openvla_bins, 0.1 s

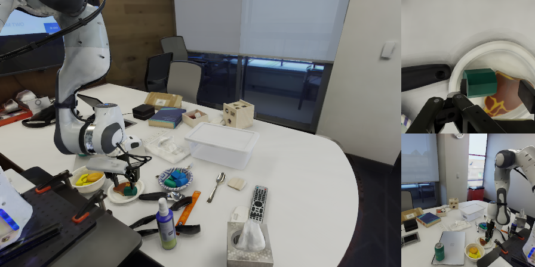R -302 210 888, 1 88 48, -98 -8 16, 66. Camera 659, -3 -88 -48

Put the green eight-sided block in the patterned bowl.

128 130 129 128 128 128 187
